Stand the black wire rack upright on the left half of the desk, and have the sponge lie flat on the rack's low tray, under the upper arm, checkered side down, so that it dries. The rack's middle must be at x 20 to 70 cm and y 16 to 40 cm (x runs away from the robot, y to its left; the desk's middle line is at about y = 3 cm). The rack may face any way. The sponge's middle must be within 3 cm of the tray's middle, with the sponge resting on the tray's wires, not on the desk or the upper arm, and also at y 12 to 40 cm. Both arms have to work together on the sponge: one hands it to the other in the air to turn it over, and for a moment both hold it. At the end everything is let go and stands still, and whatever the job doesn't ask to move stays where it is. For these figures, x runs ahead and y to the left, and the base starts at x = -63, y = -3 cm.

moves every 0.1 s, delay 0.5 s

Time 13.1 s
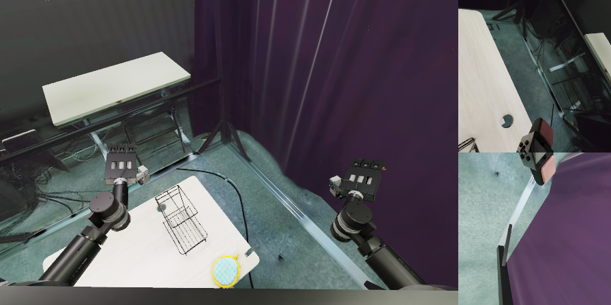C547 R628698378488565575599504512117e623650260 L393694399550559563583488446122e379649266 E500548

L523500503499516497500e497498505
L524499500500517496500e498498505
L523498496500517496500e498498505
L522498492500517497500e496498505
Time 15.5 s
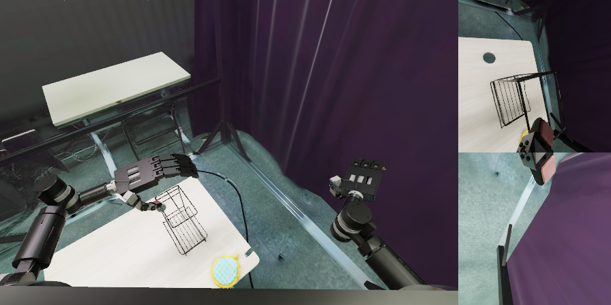C547 R628698378488565575599504512117e623650260 L434682363579535451454483413122e372643275 E500548

hold
hold
hold
hold
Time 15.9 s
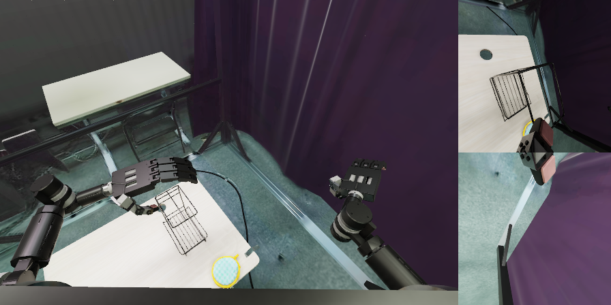C547 R628698378488565575599504512117e623650260 L434681360577534447449484415122e371643276 E500548

L498505501500500500495
L496511502500500500495
L495512502
L495512502
L496512502
L496512502
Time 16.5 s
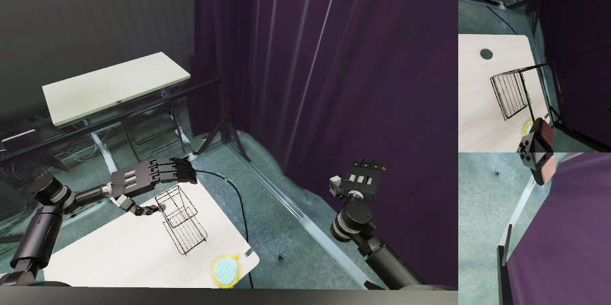C547 R628698378488565575599504512117e623650260 L433682360577534447449484415116e371643276 E500548

L495512503
L496508502
L499508502
L500512503
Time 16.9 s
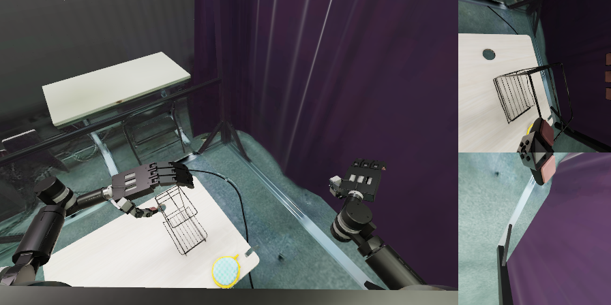C547 R628698378488565575599504512117e623650260 L431688360577535447449484415117e371641280 E500548

L500513503
L501512503
L501512503
L500512503
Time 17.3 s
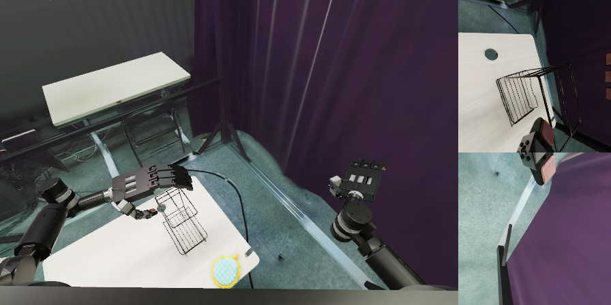C547 R628698378488565575599504512117e623650260 L430693361577535447449484415117e370638285 E500548

L500506503
R500502500 L504508504500500500481
L508507507500500500481
R501502500 L509509507
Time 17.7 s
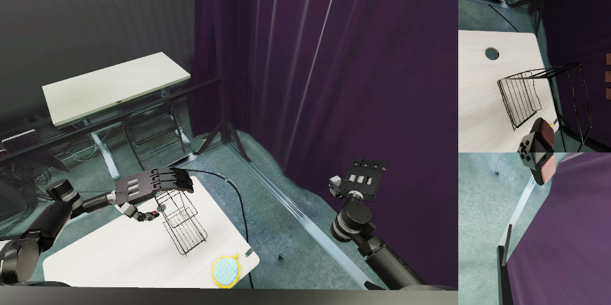C547 R628698378488565575599504512117e623650260 L430699362577535447449484415117e371633293 E500548

L506505505
R500503500 L507504506500500500482
L509501508500500500482
L508501506
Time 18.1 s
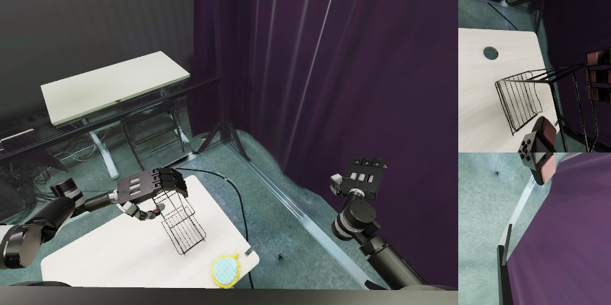C548 R625696372488565575599504512117e621652254 L429701358578535447450484415098e369630293 E500548

L505501503501500500482
L502499501500500500483
L500493501
L500487501
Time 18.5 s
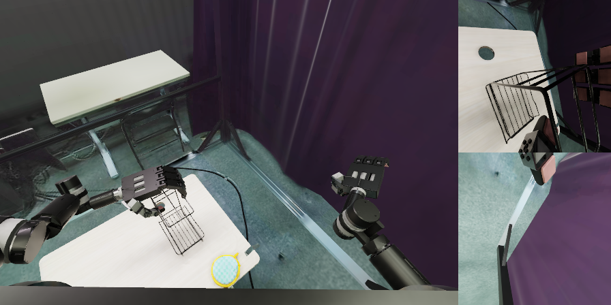C548 R628696373488565575599504512117e624654255 L435702362578534447449483415080e374632297 E500548

R500498500 L500485500
R500498500 L500485500
R500498500 L500485500
R500498500 L500485500
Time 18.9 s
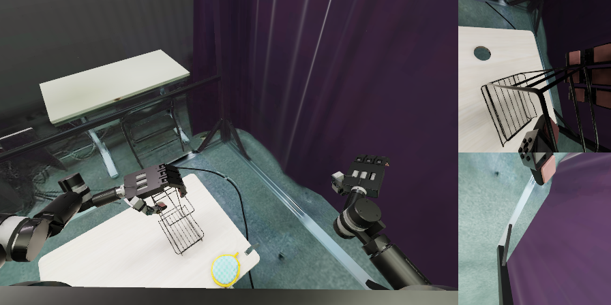C548 R627697375489565575599504511117e622654257 L436701366577534446449483416062e374631301 E500548

L500485500
R500498500 L500490500
R500498500 L500496500
hold
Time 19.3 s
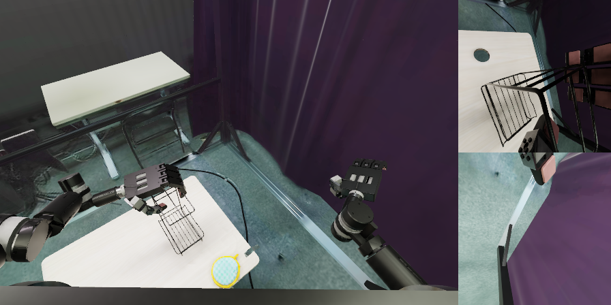C548 R625698372488565575599504512117e620650254 L434696362578534447450484415062e372627296 E500548

hold
hold
hold
hold
